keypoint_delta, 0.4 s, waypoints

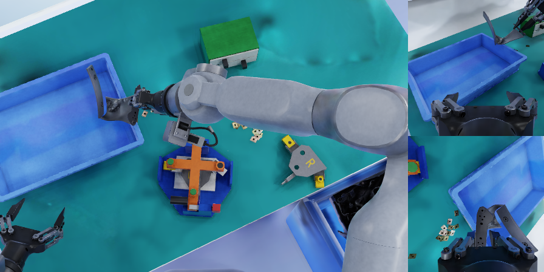R -157 1115 409, -57 79 25, -80 -60 7, 26. L -347 1115 178, 17 58 80, 98 2 -22, 90. Camera 1254, 0 96 29, 100 0 0

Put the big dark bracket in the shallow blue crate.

R422515473496485530529506537
